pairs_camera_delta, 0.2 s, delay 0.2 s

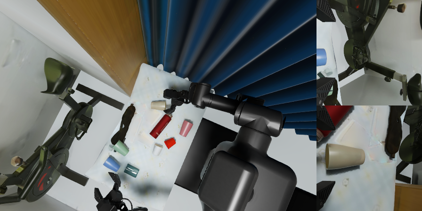R 44 -11 1241, -50 22 84, 9 -95 30, 102. L -321 415 1045, -61 -47 64, 65 -75 7, 108. Camera 1315, 0 -12 -99

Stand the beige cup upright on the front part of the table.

R: position x=-30 y=+10 z=+44 rotation rx=-4.8 ry=+2.7 rz=-0.3 grip=-5
